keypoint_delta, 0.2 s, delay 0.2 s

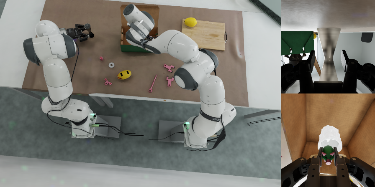R 73 1097 704, 38 92 8, -18 -1 98, 26. L -361 1132 782, 91 26 32, -33 0 94, 53. Camera 1182, 1 97 26, 100 -1 0

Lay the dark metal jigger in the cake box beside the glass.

R501513502501497530510496479 L500500500499499504502500496
